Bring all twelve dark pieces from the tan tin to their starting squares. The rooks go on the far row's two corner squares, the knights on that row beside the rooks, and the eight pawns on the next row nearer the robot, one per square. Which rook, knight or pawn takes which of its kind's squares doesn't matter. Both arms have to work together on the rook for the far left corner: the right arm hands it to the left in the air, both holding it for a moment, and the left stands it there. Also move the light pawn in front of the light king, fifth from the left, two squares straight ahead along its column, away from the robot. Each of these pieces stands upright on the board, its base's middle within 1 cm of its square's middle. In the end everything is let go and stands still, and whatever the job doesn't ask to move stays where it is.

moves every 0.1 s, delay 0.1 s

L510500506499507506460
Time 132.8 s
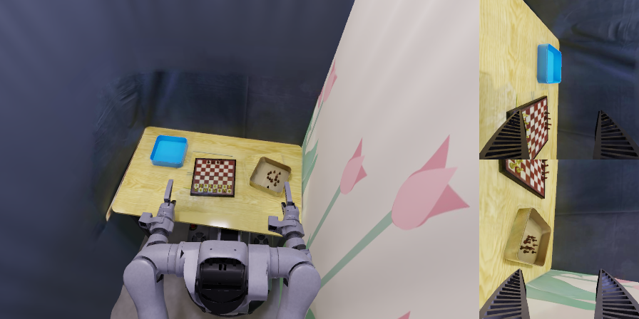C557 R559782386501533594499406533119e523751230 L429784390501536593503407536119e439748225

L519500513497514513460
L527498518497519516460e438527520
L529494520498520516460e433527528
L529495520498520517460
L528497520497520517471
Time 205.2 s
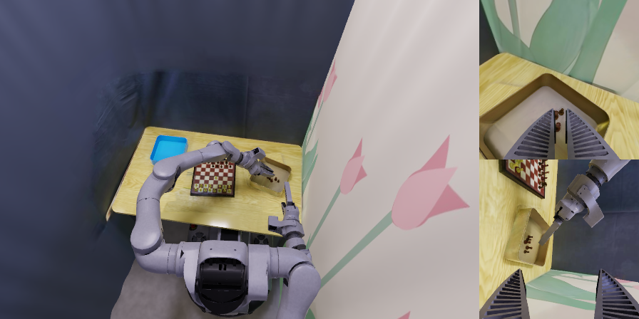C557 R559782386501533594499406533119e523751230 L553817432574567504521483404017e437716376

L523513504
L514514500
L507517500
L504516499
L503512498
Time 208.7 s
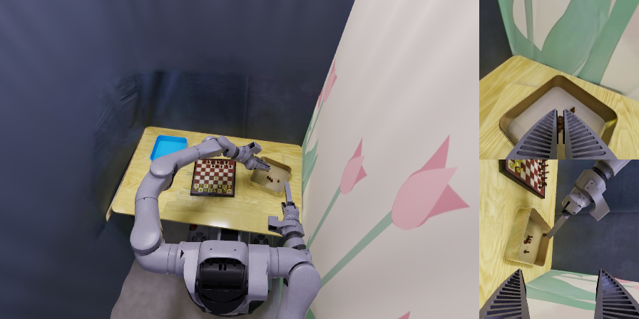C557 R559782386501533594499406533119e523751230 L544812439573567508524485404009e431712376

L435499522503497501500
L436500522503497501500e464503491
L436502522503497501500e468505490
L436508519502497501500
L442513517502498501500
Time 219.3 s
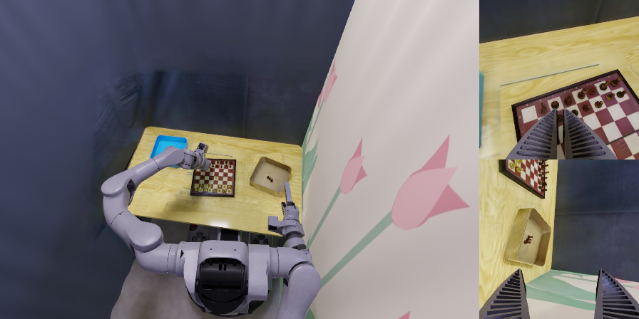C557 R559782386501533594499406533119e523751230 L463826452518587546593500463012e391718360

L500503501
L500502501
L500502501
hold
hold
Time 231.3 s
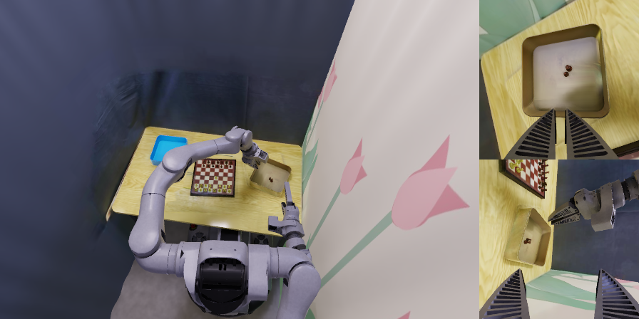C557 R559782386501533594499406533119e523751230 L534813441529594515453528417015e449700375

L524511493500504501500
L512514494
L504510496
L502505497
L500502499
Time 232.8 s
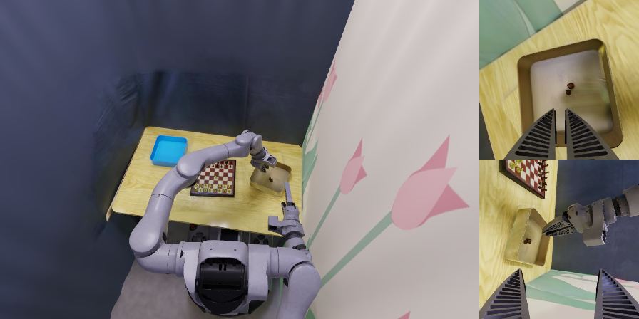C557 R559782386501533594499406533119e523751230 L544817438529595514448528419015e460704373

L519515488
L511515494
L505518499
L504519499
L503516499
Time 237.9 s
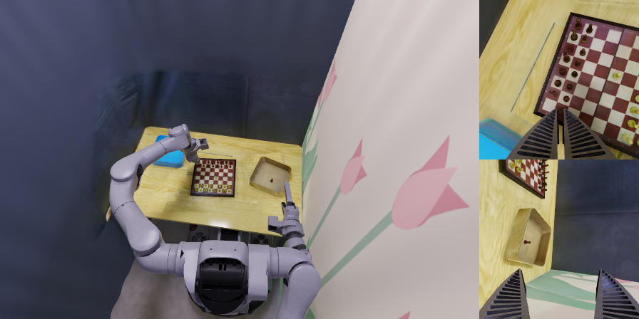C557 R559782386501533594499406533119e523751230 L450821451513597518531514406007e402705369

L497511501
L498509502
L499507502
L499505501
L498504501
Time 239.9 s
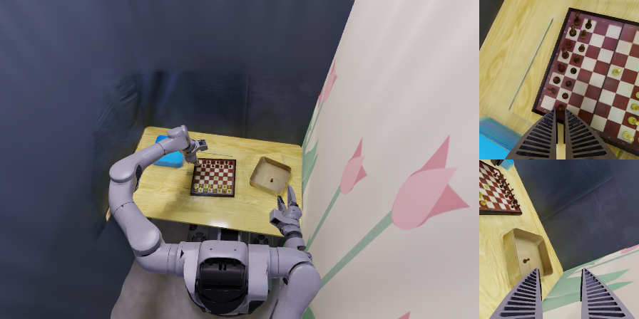C557 R558781387501532595555421527055e515749233 L448820450512598518530514406011e401705368

R503503499497518550474 L482476495
R504501499498519550490e497498501 L487486497
R501501499498519550500e503502498 L495494500
R500503499498510529500
R500502499499503508500
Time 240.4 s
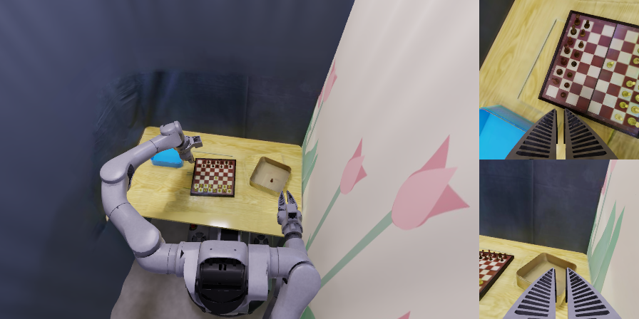C557 R558782386501534594600493501017e511747235 L443813448513597518531514406011e396700365

hold
hold
hold
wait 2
R498514510492500501500
R496529519485499502500
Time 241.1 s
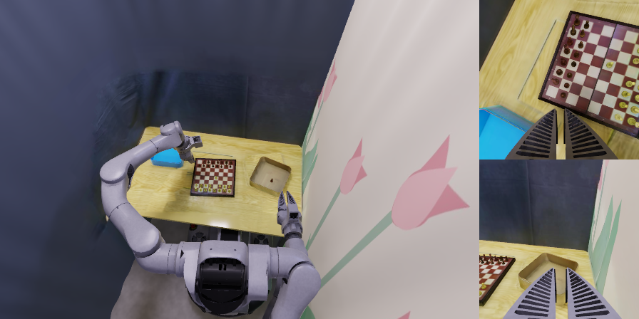C557 R558783387501537593600497500017e513751237 L443813448513597518530514406011e396700365

R492538532482498503500e554594569
R490543541481497503500e566595596
R485550545483496501500e548570594
R483551547486495501500e521543584
R479528544494493500500
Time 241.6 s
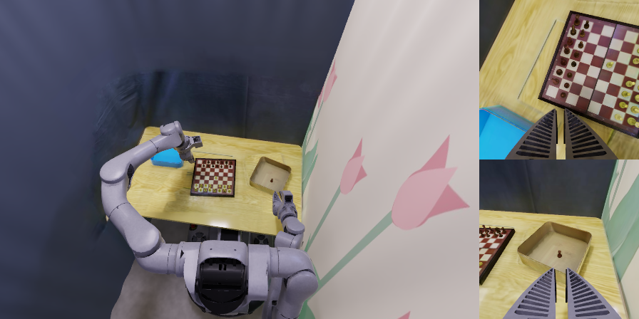C557 R554807399496562578600502504017e530780263 L443813448513597518530514406011e396700365

R474511538499492501500
R494502539503493499500
R511499543506493499500
R517498535506494498500e501503525
R511498526505495499500e498501518
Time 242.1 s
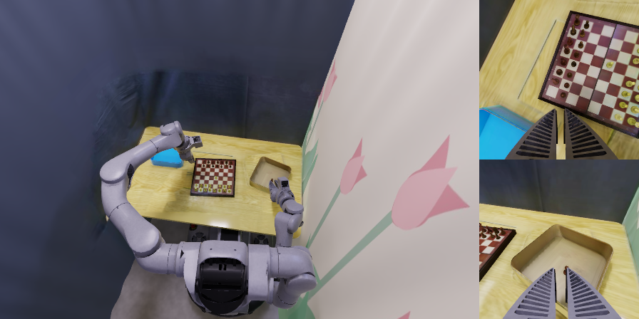C557 R551812419487562578599501516017e534786283 L443813448513597518530514406011e396700365

R505498513503498500500
R501499505
hold
hold
hold
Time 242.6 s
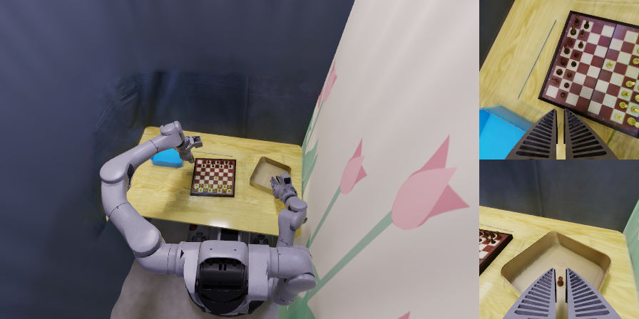C557 R554812423485559579598499519017e533786288 L443813448513597518530514406011e396700365

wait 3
R498510510497500499500
R496521520494500499500
R498519520495500498500
R501519512496500498500
R501523504496500498500
R501520501e489497501
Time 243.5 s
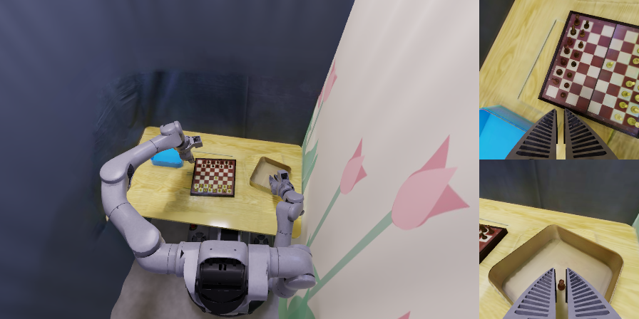C557 R552821430485565574598500520017e535787295 L443813448513597518530514406011e396700365

R500514501e487497498
R499510500
R501508499
R502506498
R501503498
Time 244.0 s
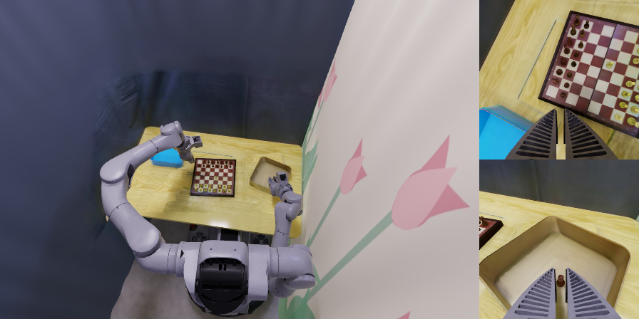C557 R552826430485566574598499520017e532786295 L443813448513597518530514406011e396700365

R501502498500501500490
R500502499500501500490
hold
hold
hold
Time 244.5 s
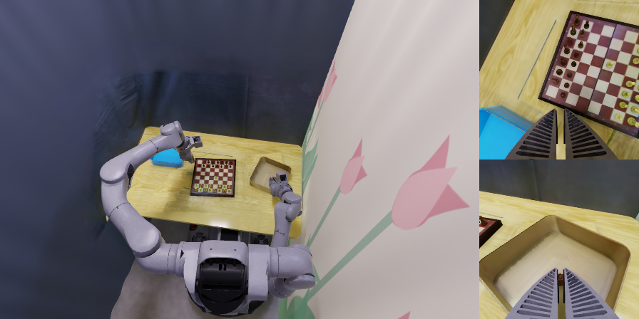C557 R552827430486566574598499519008e531786295 L443813448513597518530514406011e396700365

hold
R500489499501500500500
R500478500
R500466500505500501500
R502458502509500502500
R501474500506500501500
R499492500
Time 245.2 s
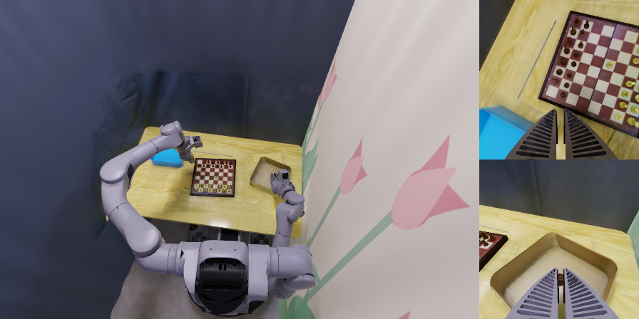C557 R553814430485560579598499519008e531786294 L443813448513597518530514406011e396700365

hold
hold
hold
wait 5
R498492516501497499500 L500500499501503497510
R495485532503495497500 L500500499502505494510
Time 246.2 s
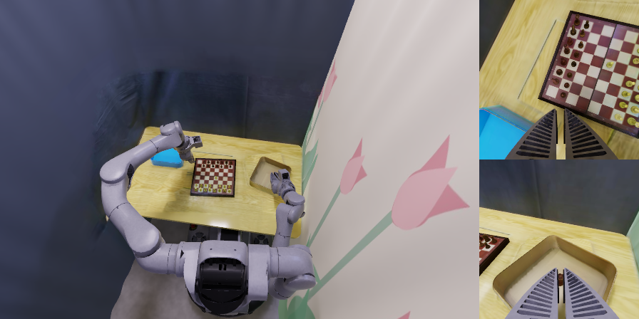C557 R552813431485559579598499520008e532786296 L443813448513597519530514406013e396700364

R492476549504492495500 L500501499502507492507
R489471558504489494500 L501501498502507492500
R478471557504487494500 L501501499502507492500
R465474552503486494500 L500502499502507491500
R449485534502485495500 L499502500502507491500
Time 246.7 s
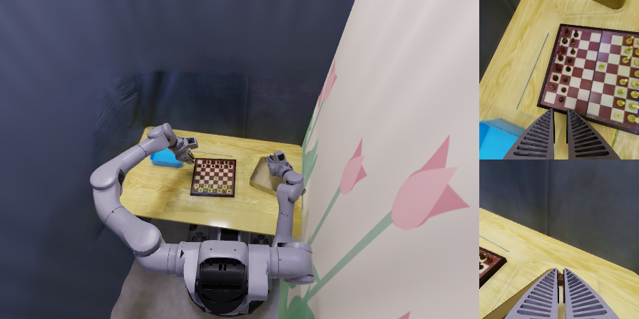C557 R545804454476558578593489536008e540784315 L444813448528594520520514403020e389702359

R441493520502485496500e495492520 L499503499501507492500
R436504505501483497500e494496509 L500502499501507491500
R436509498501482497500 L501502499502507491500
R436511493501481497500 L500502499502507491500
R436511490500480497500 L501502499501507491500
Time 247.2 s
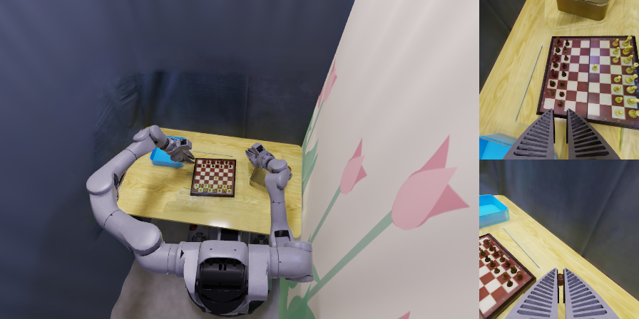C557 R514804460459558570577482561008e540781324 L444813448543588518509515402020e386706356

R437511488499479498500 L500502500502507492500
R438510489499478499500 L502502499502507492500
R438507489500477499500e508489525 L503501499502507491500
R438505488500476499500e507485529 L503502500502507491500
R446502489500476499500 L503502500501505494500
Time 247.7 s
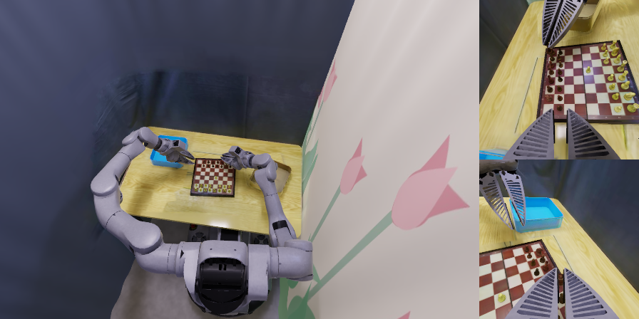C557 R480811454436561548547481586008e540777332 L444814448557581514499518402020e387711358

R445498488500476501500 L503502499
R449494489500478502500 L503500500
R453493490500479502500 L503499501
R465492493500484501500e493468532 L503498501e502495503
R474491496500488501500e495472526 L503498500e502494503
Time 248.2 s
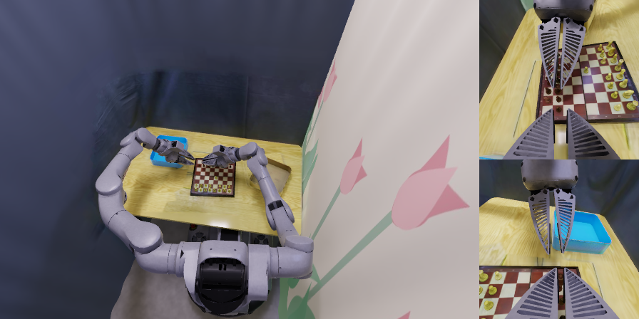C557 R455812447422560519510483598008e538766347 L444815447560579512496517402020e389713359

R491493504501495501500 L500495505
R498494505 L500499502
R499497501
R500497501 L500502498
R500497501
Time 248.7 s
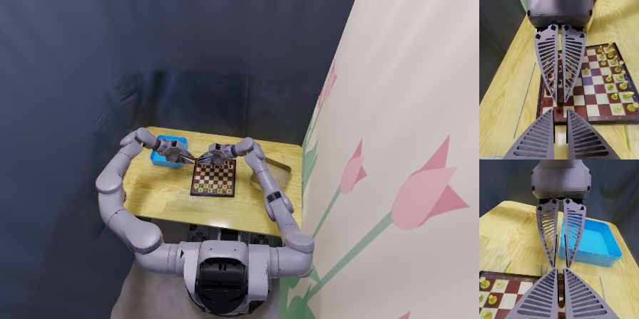C557 R451811447421560513503482598008e537759353 L444814448561579512497518402020e390712360

R499497501
hold
hold
hold
L504501500
L507502500
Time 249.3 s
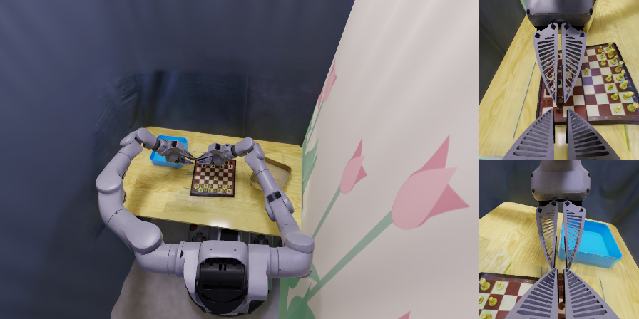C557 R450810446421559513503482598008e537759353 L445814448561578512497518402020e390712360

L507502500
L506502500
L505502500
L505503500
L505503500
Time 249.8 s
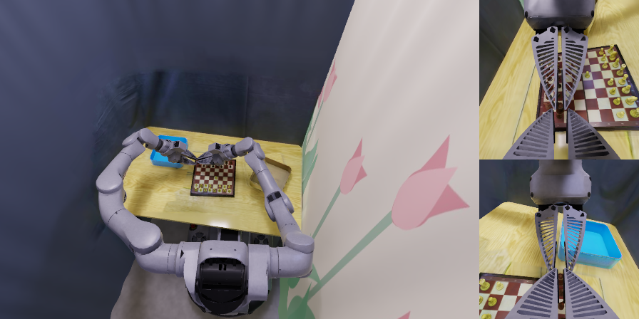C557 R450810447421559513503482598008e537759353 L448815448561578513497518402020e390712360

L505504499
L503504499
L501503499e503496503
L500503499e502496503
L500497503
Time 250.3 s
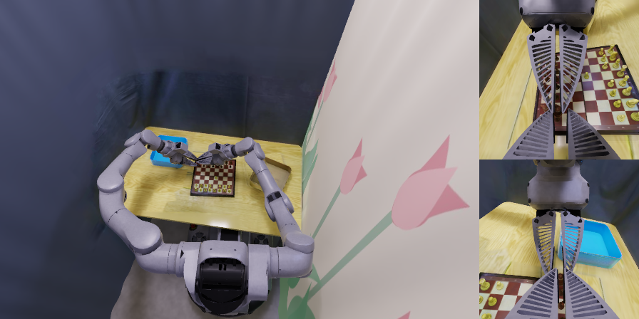C557 R450810447421559513503482598008e537759353 L449816447561578512497518402021e391712361

L500499502
L499499501
L499501499499500501485
L499501499499500501485
L499501500500500500492
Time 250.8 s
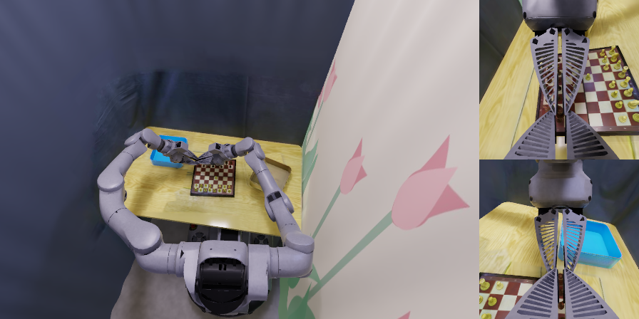C557 R450810447421559513503482598008e537759353 L450815448561578512497518402015e392711361

L499501499500500500492
L499501499500500500492
hold
hold
hold
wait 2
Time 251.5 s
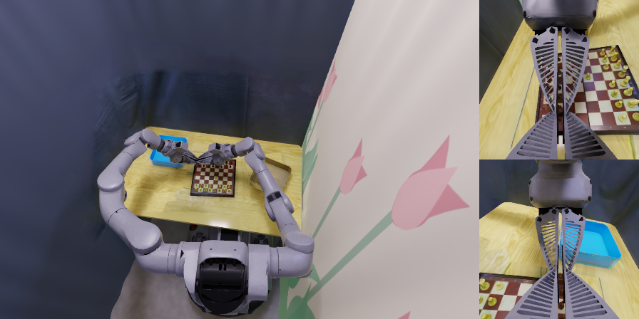C557 R450810447421559513503482598008e537759353 L449815448561578512497518402008e392711361

hold
R500501500500500500512
R500501500500500500512
R500500500500500500509
hold
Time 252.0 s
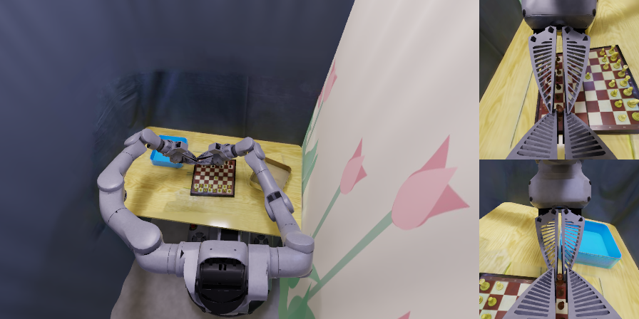C557 R450810447421559513503482598018e537759353 L449816448561578512497518402008e391711361

hold
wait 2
R507496499 L497499501
R513491498 L494499501
R523494509498506498500 L496500511495491501500
R530498520495513496500 L502500520491482501500
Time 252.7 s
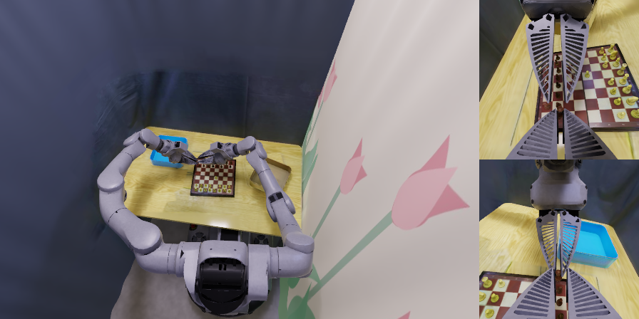C557 R453807447421559515504482598019e539760352 L448816448560579512499517401008e392711362

R535500526495517495500e518503501 L506501524490478501500
R536499528495518495500e518501502 L506504523489478502500
R539499529495518495500 L504512516492485501500
R536496530495518496500 L503518511496491500500
R535497529496517496500 L501519505498496500500
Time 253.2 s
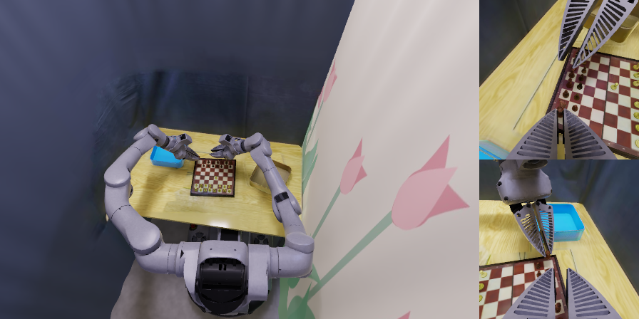C557 R470806459432567530531490594019e545761353 L449820457554583517528502404008e397710365

R533496528496516495500 L501516502
R519497517498510497500 L502511501
R506497507500504499500 L502509500
Re507499502 L501506501
Re508499502 L500504502
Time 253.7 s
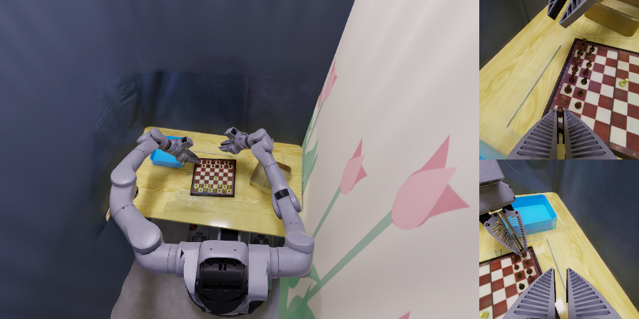C557 R480805468441571538547492588019e544758355 L449827457553583517531500405008e401714367

R504501501 L500501503
L500499503
L501499502
L501499502
L501499502
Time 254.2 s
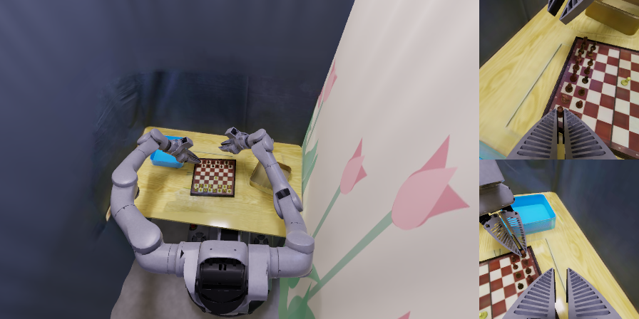C557 R481805468441571539548491588019e546758355 L449828457553583517531500405008e401715368

L500499501
hold
hold
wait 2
L500499500500500500507
L501500500500500500507
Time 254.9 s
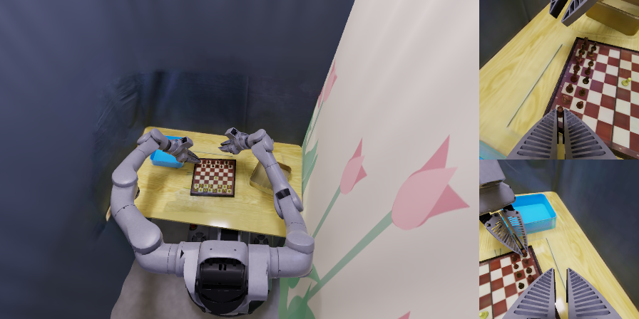C557 R481805468441571539547492588019e546758355 L449828458553583518531500405008e401715368

L500500500500500500505
hold
hold
hold
L498494499
L495489498
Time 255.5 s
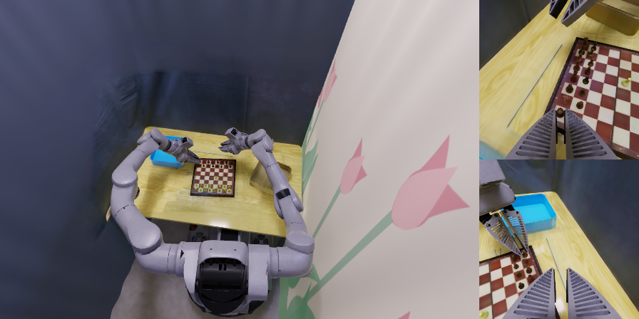C557 R480805468441571539547492588019e546758355 L449827458553583518531500405012e401714367

L489477497
L485469495
L482464494
L481464494
L486478496
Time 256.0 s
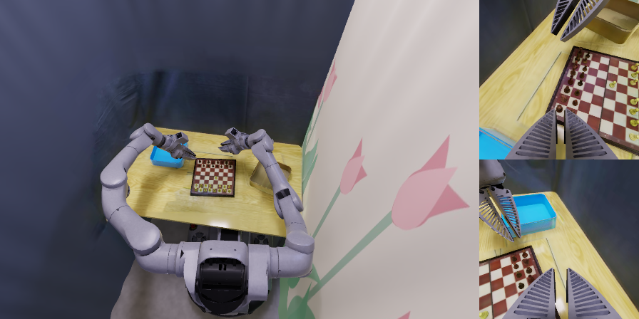C557 R480805468441571539547492588019e546758355 L444814456554583518531500405012e394708364

L493493499
L497501498
L498502498
L498502498
L498502498
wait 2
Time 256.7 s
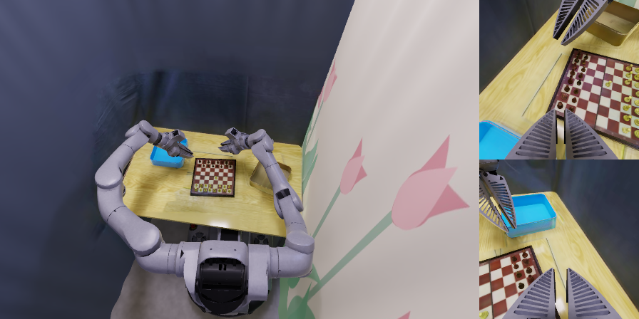C557 R480805468441571539547492588019e546758355 L442811455553583518531501405012e392705362

hold
hold
hold
hold
hold
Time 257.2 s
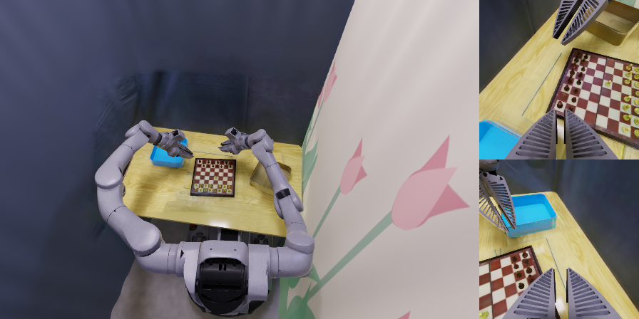C557 R480805468441571539547492588019e546758355 L442811455553583518531500405012e392705362

hold
hold
hold
hold
hold
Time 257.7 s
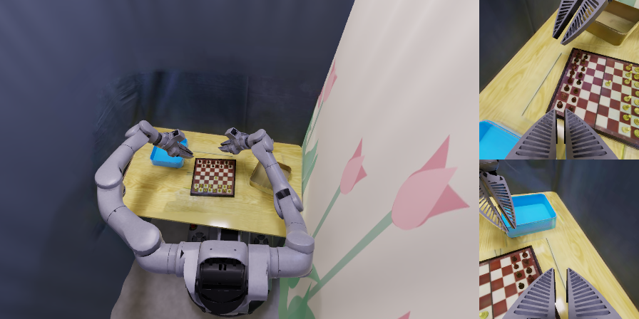C557 R480805468441571539547492588019e546758355 L442811455553583518531500405012e392705362

done
